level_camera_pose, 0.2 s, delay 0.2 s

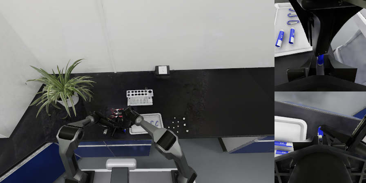R -112 833 355, -20 98 3, -95 -19 -24, 7. L -130 877 351, 75 64 -17, -17 -7 -98, 12. Camera 921, -2 77 63, 100 3 0
R472708339480598503405481476007 L468719338575564483483493402012

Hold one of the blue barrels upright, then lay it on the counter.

R472710339481598502405482476004 L468719338575564483483494402000
